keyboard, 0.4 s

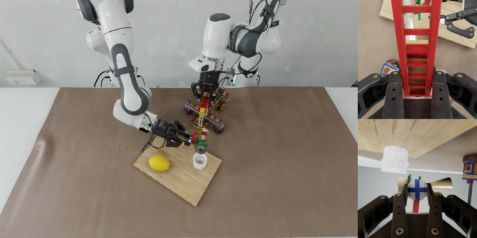R 48 797 465, 90 33 -27, 25 9 96, 36. L 115 679 574, -6 95 -31, -97 1 24, 32. Camera 897, 0 81 59, 100 -1 0

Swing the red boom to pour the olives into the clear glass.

R> d1 s1 i4 l1 x36 L> x32
